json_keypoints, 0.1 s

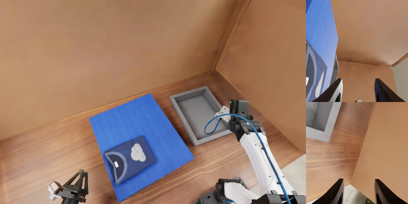R 220 -463 234, 22 -73 -65, 31 -58 75, 33. L 292 274 213, 81 -58 -1, 7 8 99, 36. Camera 30 85 905, 55 -25 -80, -41 -91 0
{"right": {"points": [193.6, -375.9, 312.7, 211.6, -447.4, 214.4, 227.9, -478.5, 254.5]}, "left": {"points": [195.0, 343.5, 214.5, 294.4, 275.8, 241.1, 290.5, 271.2, 185.8]}}

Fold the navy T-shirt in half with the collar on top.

{"done": true}
